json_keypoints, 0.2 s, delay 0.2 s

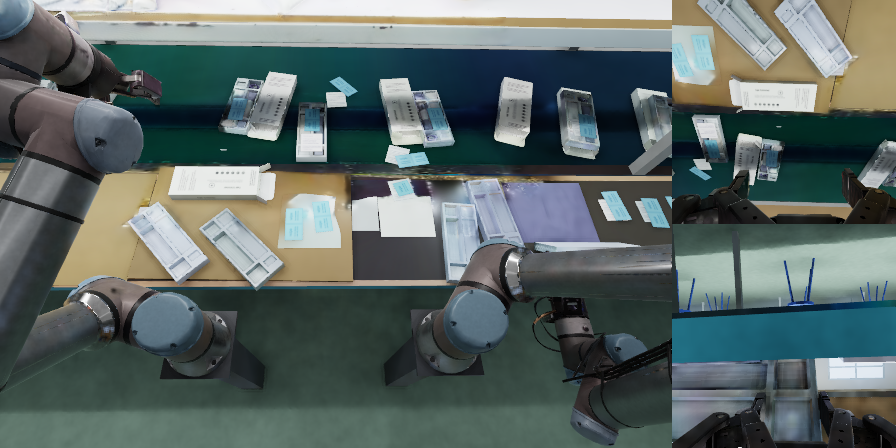R 214 -632 54, 100 -8 4, 8 100 6, 55. L 375 367 436, 50 0 -86, -2 100 -1, 88. Camera -175 -5 930, 49 -3 -87, -1 -100 2
{"right": {"points": [94.1, -622.3, 49.1, 210.7, -669.2, 52.0, 216.5, -594.7, 56.4]}, "left": {"points": [314.7, 366.9, 539.8, 374.0, 420.8, 435.6, 376.4, 313.3, 436.8]}}

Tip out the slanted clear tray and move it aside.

{"right": {"points": [113.6, -624.0, 86.2, 231.7, -650.9, 82.3, 234.5, -616.2, 84.0]}}
